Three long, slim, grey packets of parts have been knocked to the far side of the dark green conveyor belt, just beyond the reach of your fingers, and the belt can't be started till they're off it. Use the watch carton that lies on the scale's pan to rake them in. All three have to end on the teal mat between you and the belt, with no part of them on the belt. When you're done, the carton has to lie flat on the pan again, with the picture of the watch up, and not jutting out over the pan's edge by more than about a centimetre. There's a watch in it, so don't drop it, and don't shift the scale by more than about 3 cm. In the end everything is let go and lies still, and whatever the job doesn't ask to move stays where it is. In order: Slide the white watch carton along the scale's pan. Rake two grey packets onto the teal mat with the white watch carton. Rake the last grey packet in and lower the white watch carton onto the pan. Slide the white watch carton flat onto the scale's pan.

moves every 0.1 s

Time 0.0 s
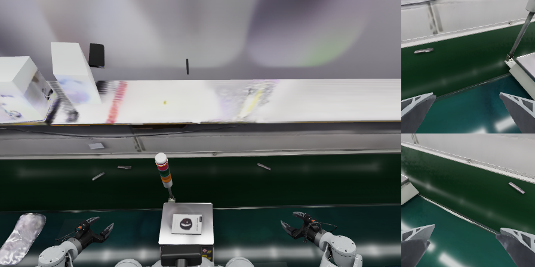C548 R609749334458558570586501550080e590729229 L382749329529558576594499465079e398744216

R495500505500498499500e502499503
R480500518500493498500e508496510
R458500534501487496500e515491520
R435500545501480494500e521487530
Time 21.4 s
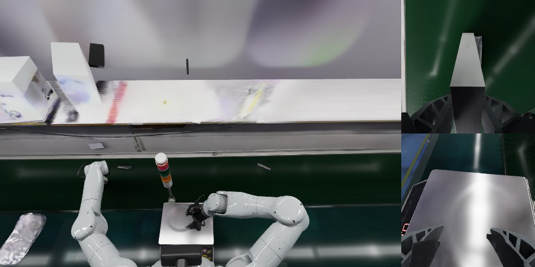C548 R480771336436577494491500600058e582679314 L328780400454586521539541418022e382718311

L499497488492510496490
L501497489491511496490
L500498487491512496490
L500499485492512497490
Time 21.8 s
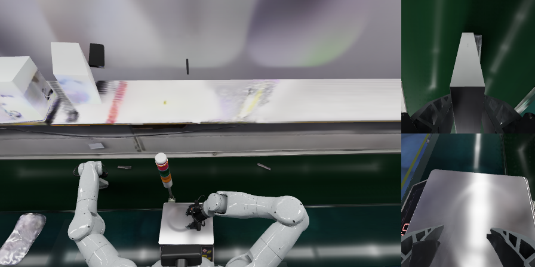C548 R480771336436577494491500600058e582679314 L328778396461590519525530408022e380716309

L500500482493512498490
L501501483495511499490
L501501485498510500490
L502502484498509500490
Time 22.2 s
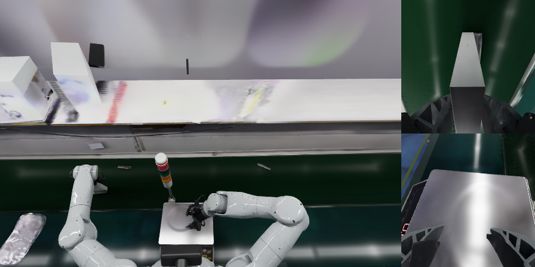C548 R480771336436577494491500600058e582679314 L328778390465592519511524404022e375715302

L502502489498506500490
L502501490499506500490
L501500487500507499490
L499500484500507500490
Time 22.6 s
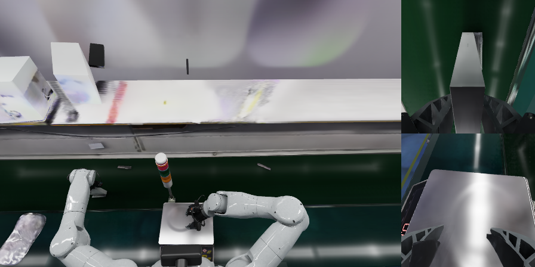C548 R480771336436577494491500600058e582679314 L328778385467592521502523403022e370715295

L500501486500507500490
L502501487500505500490
L500500485
L501501485
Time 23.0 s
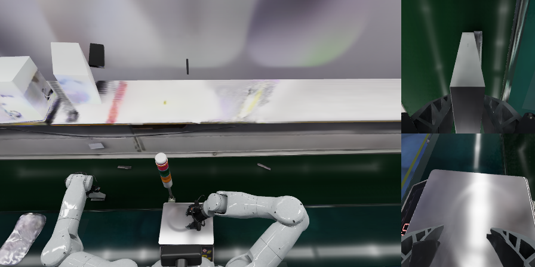C548 R480771336436577494491500600058e582679314 L327779379468592523497523403022e367713288

L501501485
L501500490500501499490
L500500489
L501500487
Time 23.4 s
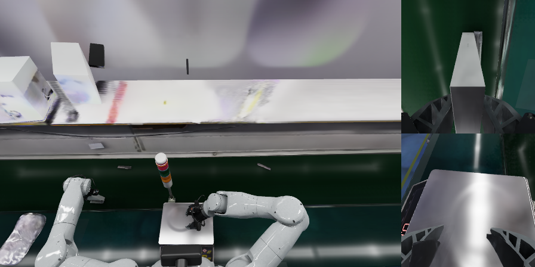C548 R480771336436577494491500600058e582679314 L327778375469592523497523403022e365712282

L500501484500499500490
L501501485
L501501489
L501501489500499500490
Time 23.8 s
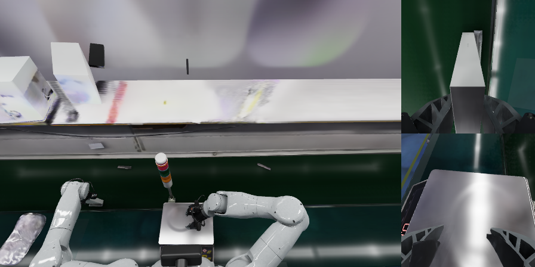C548 R480771336436577494491500600058e582679314 L327778370468592523498524403022e364710277

L501500487
L501500484499498500490
L502500484
L502501488
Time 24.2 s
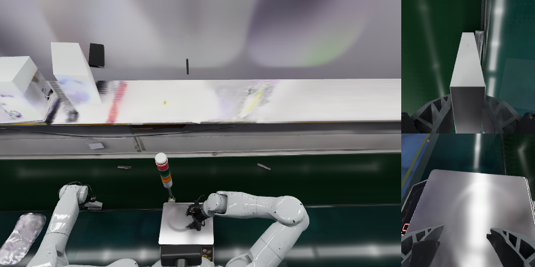C548 R480771336436577494491500600058e582679314 L327778364468592522500523403022e363708272

L501501488500499500490
L501500487
L501500483499498500490
L501501482
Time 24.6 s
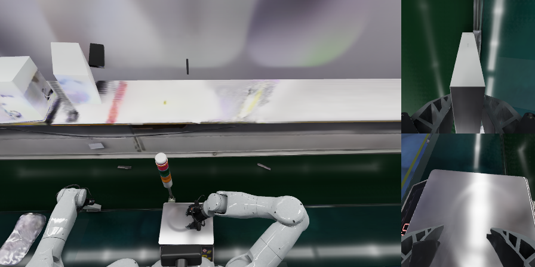C548 R480771336436577494491500600058e582679314 L327777360467592523501524403022e362707268

L502502486
L501502487
L502500487
L501500484
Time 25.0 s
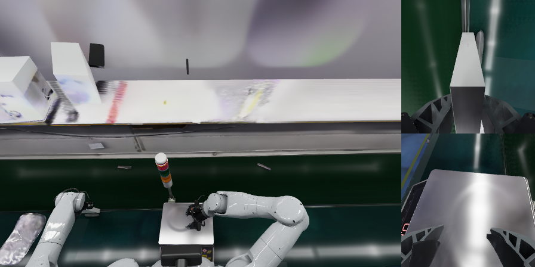C548 R480771336436577494491500600058e582679314 L327777354467592521502523403022e362704263

L502500485
L501500489
L501501488
L502501486
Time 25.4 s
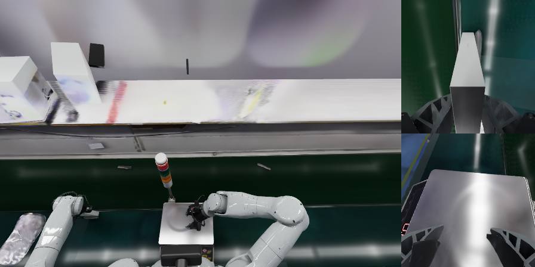C548 R480771336436577494491500600058e582679314 L328777350467592522502524403022e362702259

L502501484
L501501488
L502492503503500500490
L504484515505500501490
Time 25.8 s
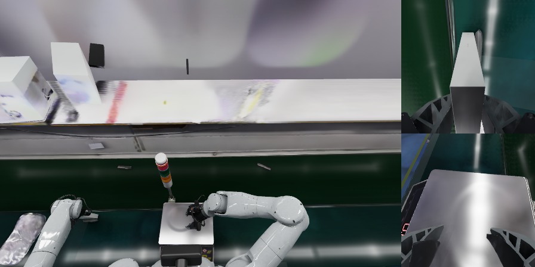C548 R480771336436577494491500600058e582679314 L328776347467592523502525403022e363700256

L506469530509500501490
L508460539512500500490
L509455544514500500490
L508455543514500501490
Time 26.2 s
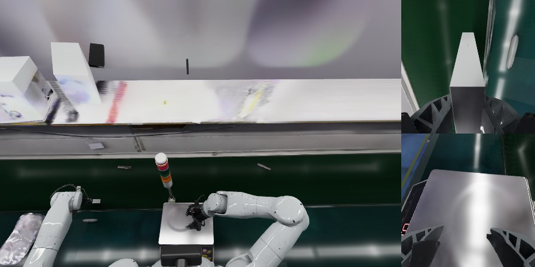C548 R480771336436577494491500600058e582679314 L331761362467587537502540408022e363701258

L505472526508500501490
L501490509
hold
hold
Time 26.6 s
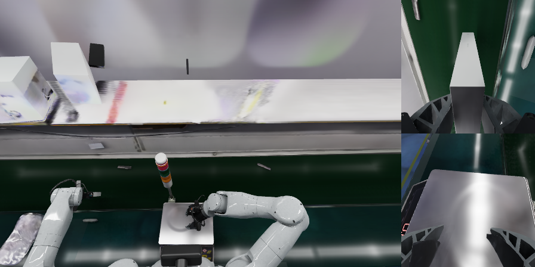C548 R480771336436577494491500600058e582679314 L332756366466585541502544410022e362702261

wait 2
L500500504e500501502
L500504515502500499490e499505511
L500510530504500498490e499510522
L500515544506500498490e500515533
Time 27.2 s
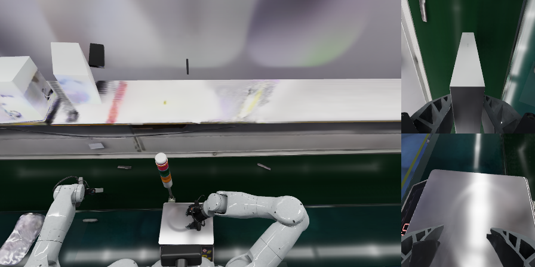C548 R480771336436577494491500600058e582679314 L333758375468584544503548412022e363705267

L502519554506500498490e503518543
L507522561506500498490e507519550
L512524566507500499490e513519554
L517523568506501500490e518518556
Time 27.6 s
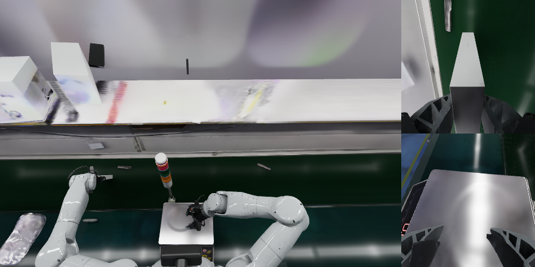C548 R480771336436577494491500600058e582679314 L337767400470580552503556417022e367712287

L521522566505501500490e524516556
L525519562505501501490e528513553
L527515555505501503490e530510547
L527512548504502503490e530508540
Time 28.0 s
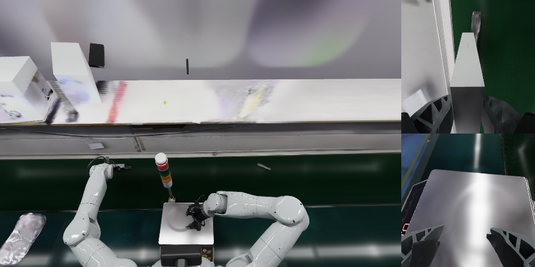C548 R480771336436577494491500600058e582679314 L349774424469575559500562421022e378718306

L524508539503502503490e527505533
L518504528502501502490e522503524
L511501516502500502490e513501513
L504500506e504500504
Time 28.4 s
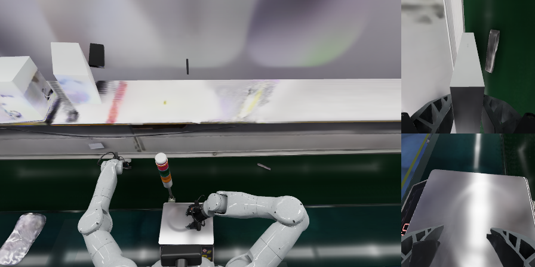C548 R480771336436577494491500600058e582679314 L356776434468572562497564423022e386719315

hold
hold
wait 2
L501505500
L502511499
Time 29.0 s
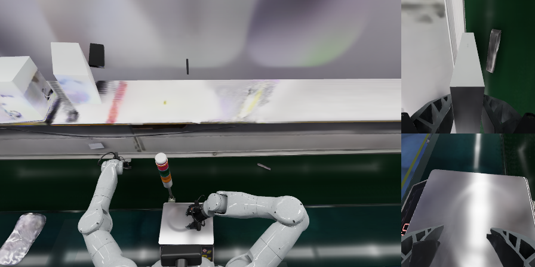C548 R480771336436577494491500600058e582679314 L356777434468571562497565424022e387719315

L503516497
L503512498
L503511498499501500490
L502512499498501500490
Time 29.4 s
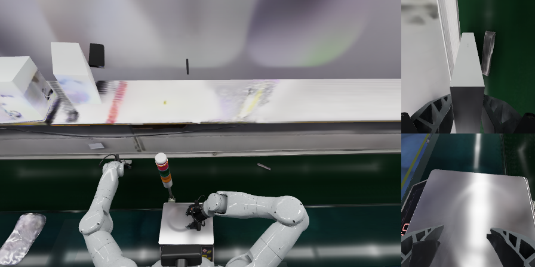C548 R480771336436577494491500600058e582679314 L356781433468572562497564423022e387721315

L501509492494500500490
L501501487491500500490
L501494487491500500490
L500494487491499500490
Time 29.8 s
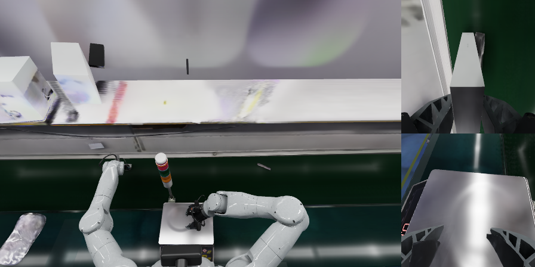C548 R480771336436577494491500600058e582679314 L357781429468579553497555417022e387719316

L500496486491498500490
L501496486491498500490
L502498491494499500490
L502498491495498500490
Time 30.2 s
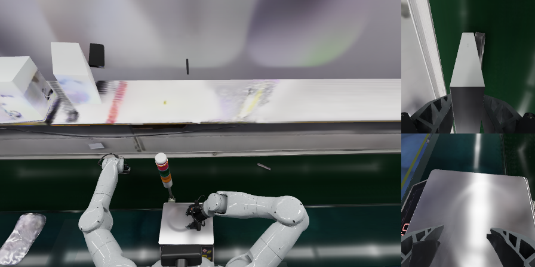C548 R480771336436577494491500600058e582679314 L357780424466583544499546411022e388717317

L502498487493496500490
L504497486491495500490
L503497492495497500490
L502498492496497500490
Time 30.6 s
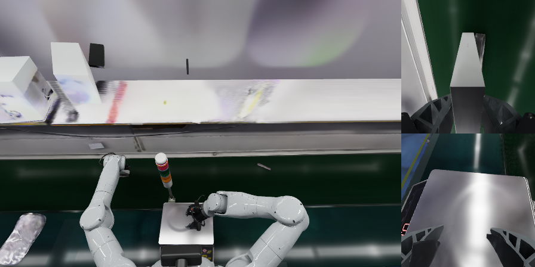C548 R480771336436577494491500600058e582679314 L358779419464587534504538408022e389715318

L502500487494496499490
L503499485493496499490
L503498486494496500490
L503499486495496500490
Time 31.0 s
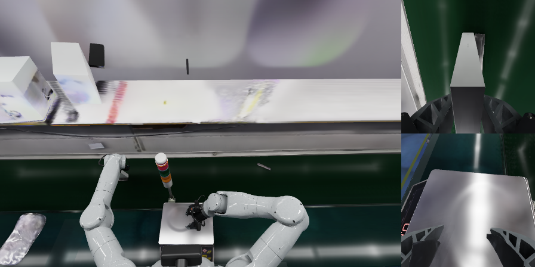C548 R480771336436577494491500600058e582679314 L358778414463589525510531405022e389714319

L504499486495497499490
L503500484495497499490
L503499484495497499490
L502500490496499500490
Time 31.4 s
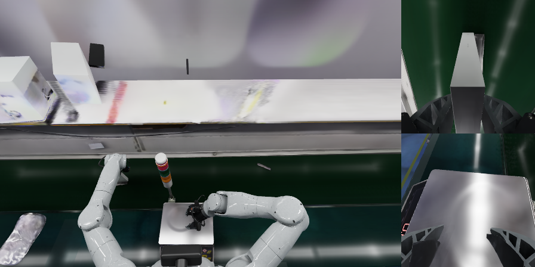C548 R480771336436577494491500600058e582679314 L360778408463591517514524404022e387713317

L502500490
L503501486499499500490
L503501483
L504502484e486492486
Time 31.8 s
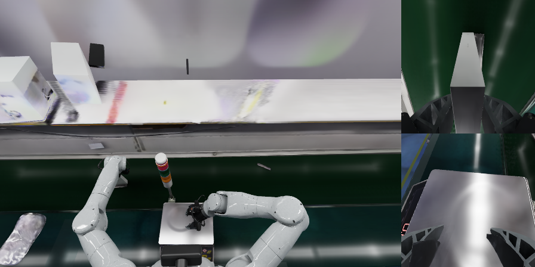C548 R480771336436577494491500600058e582679314 L361778403463591516516523404022e383713314

L503502489e490491491
L500500489
L502500487
L503501484
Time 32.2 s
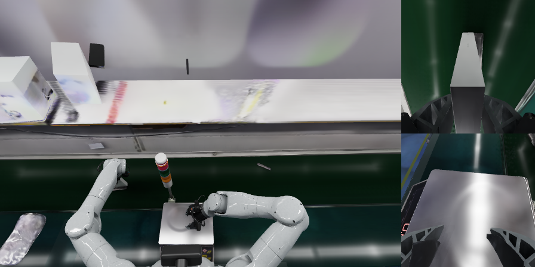C548 R480771336436577494491500600058e582679314 L361778398463591517515524404022e379711309

L504501484
L503502488
L503502488
L502502485e492491489
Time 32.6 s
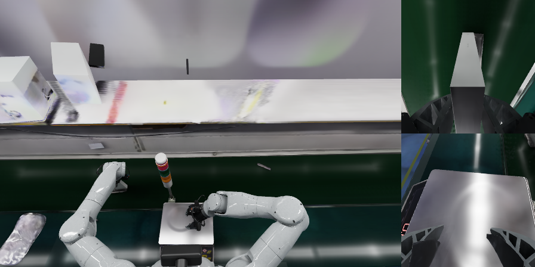C548 R480771336436577494491500600058e582679314 L362777395463591517515524404022e376710306

L502502483e491490487
L501500484
L502500490
L503501489
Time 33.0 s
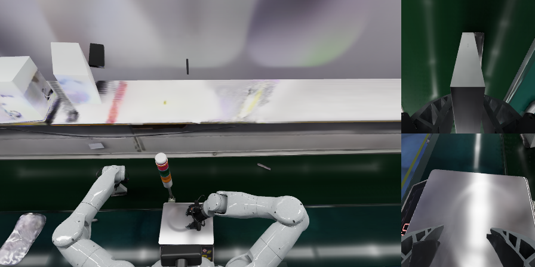C548 R480771336436577494491500600058e582679314 L363778388463591516515524404022e373708300

L503501486500501500490
L503501484
L503501484499502500490e493492487
L502501488e496492491
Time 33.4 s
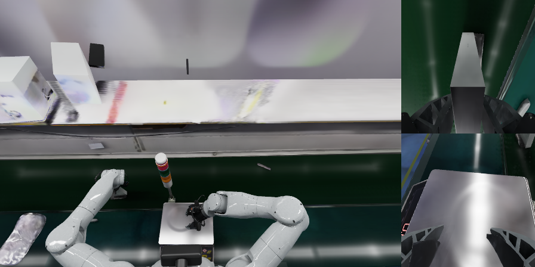C548 R480771336436577494491500600058e582679314 L364778383463591517514523404022e370706296

L500500488
L501501486500501500490
L502501484
L503501484500502500490
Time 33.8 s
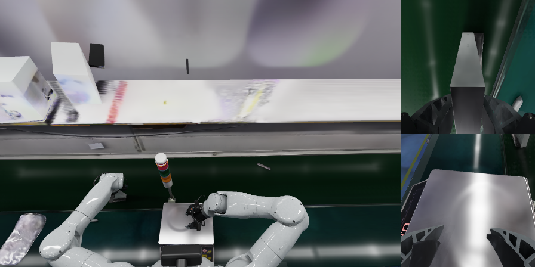C548 R480771336436577494491500600058e582679314 L364778378463591518513524404022e368705291

L502500489
L502501488
L502501486499502500490
L502501484
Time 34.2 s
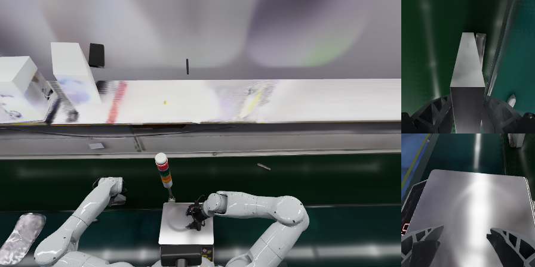C548 R480771336436577494491500600058e582679314 L364778374464591519510524403022e366705287

L502500484499502500490e496495486
L502501488e497494490
L501500488500502500490
L501499487500503500490
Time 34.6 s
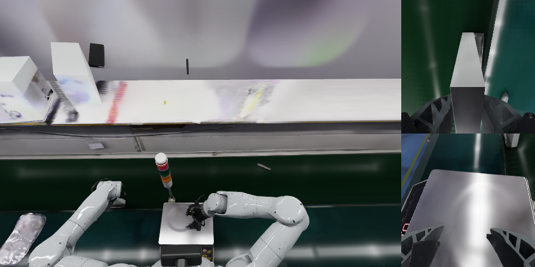C548 R480771336436577494491500600058e582679314 L365778368464591519508524403022e365704281

L501499485
L501500485499502500490
L501500488
L501501487499502500490
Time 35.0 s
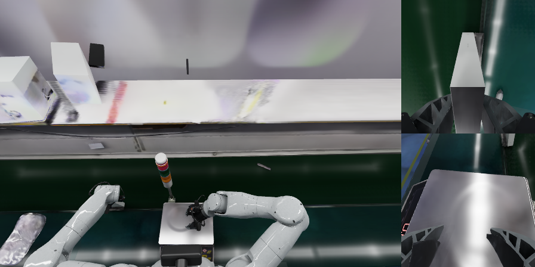C548 R480771336436577494491500600058e582679314 L365777364464591521505524403022e363704276

L501501484
L502502481499501500490
L502502480498501500490
L502504483
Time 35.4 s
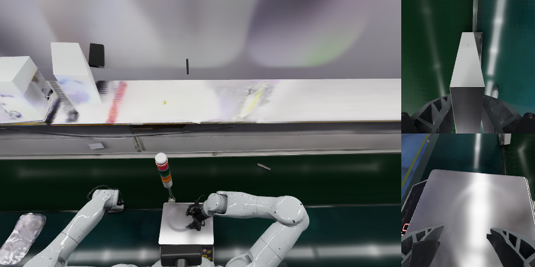C548 R480771336436577494491500600058e582679314 L365776359464591522503525403022e363705270

L502505482497500499490
L501501485
L501500484
L502500484
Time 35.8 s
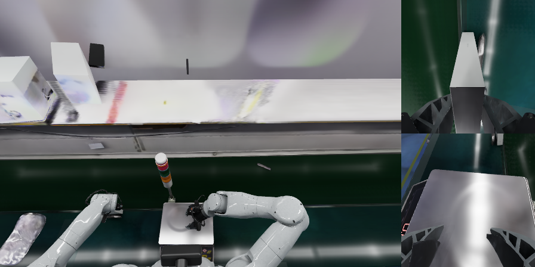C548 R480771336436577494491500600058e582679314 L365777352465591521503523403022e362705265

L501500489
L501500489
L501500487
L501500486
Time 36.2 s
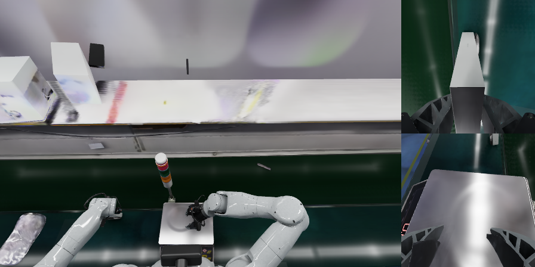C548 R480771336436577494491500600058e582679314 L365777348465591521503524403022e362706261

L513491498502501500490
L524482509504501500490
L536471519507501500490
L541466522509501501490
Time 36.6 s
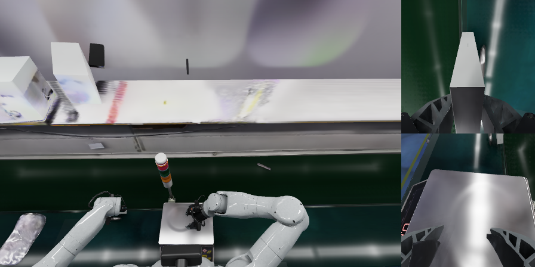C548 R480771336436577494491500600058e582679314 L375769351465590527504530405022e362705263

L527478515506501501490
L510492506
hold
hold
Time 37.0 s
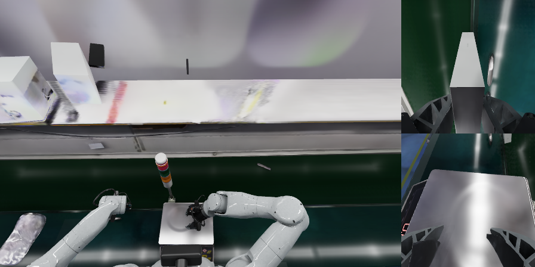C548 R480771336436577494491500600058e583679313 L380765353465589530503533406022e362705265

hold
R499497501504498502500 L505497499503504497490
R498495501508497504500 L511495498506508495490
R498494500509497504500 L512495496507509495490
R498490499511497505500 L515492496508511493490
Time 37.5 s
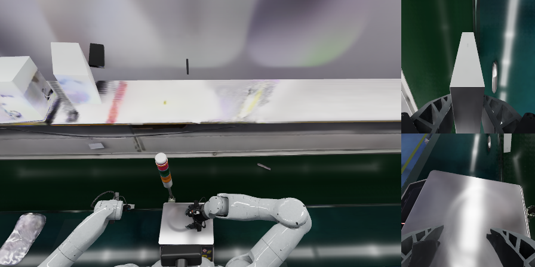C548 R480770337434575499487490599058e584679312 L384764352473588538496539408022e363706259

R497486500513496507500 L518489495509512492490
R496485499514496507500 L519486495510513491490
R497485500514496507500 L520487495511513491490
R496484499514495507500 L519487495511512491490
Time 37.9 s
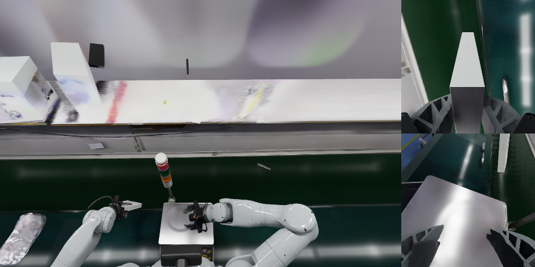C548 R478764337426567510483466593058e590681306 L392759350496583555485554417022e367710241

R497485500514496507500 L520488494510513491490
R496485499514496507500 L519488495510513491490
R496485499513495506500 L519488495510513491490
R496484499513495506500 L519488494510513491490
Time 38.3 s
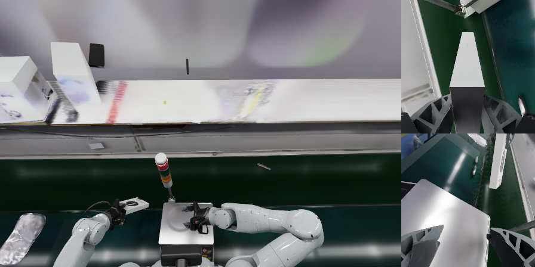C548 R477758337421558517480449584058e593682302 L399754348515575564478566428022e372714230

R497484500514496507500 L519488494510512491490
R497485500514496507500 L519488494510512491490e514503482
R497486500514496507500 L519488495510513491490e511502486
R496485499514496507500 L517490494509513491490
